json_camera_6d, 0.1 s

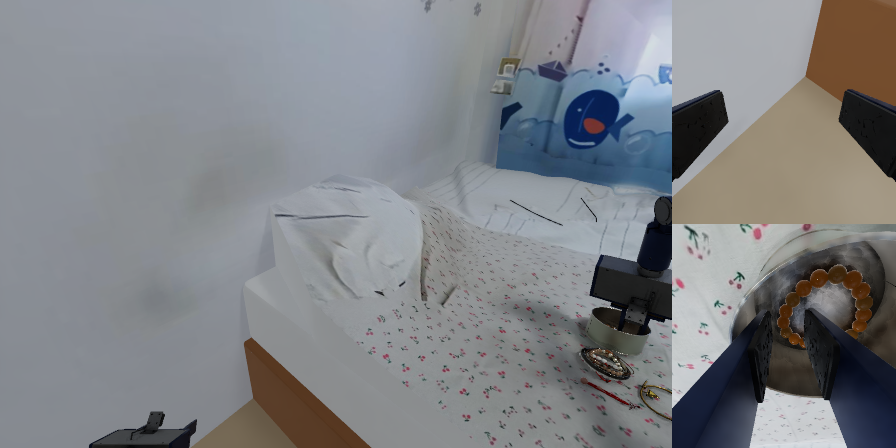R 629 234 685, 23 84 49, -69 -22 69, 22. L -385 480 755, -1 29 96, 100 0 1, 86. Base. Camera 561, 0 -90 -44
{"right": {"position": [0.629, 0.234, 0.685], "rotation": [-0.689, 0.494, -0.530, -0.688, -0.217, 0.692], "gripper": 0.022}, "left": {"position": [-0.385, 0.480, 0.755], "rotation": [-0.002, -0.958, 0.286, 1.000, 0.001, 0.010], "gripper": 0.086}, "base": [0.000, 0.000, 0.000]}

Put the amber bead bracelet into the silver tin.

{"right": {"position": [0.628, 0.233, 0.686], "rotation": [-0.687, 0.497, -0.530, -0.690, -0.217, 0.690], "gripper": 0.029}, "left": {"position": [-0.385, 0.480, 0.754], "rotation": [-0.002, -0.958, 0.285, 1.000, 0.001, 0.011], "gripper": 0.086}, "base": [0.000, 0.000, 0.000]}
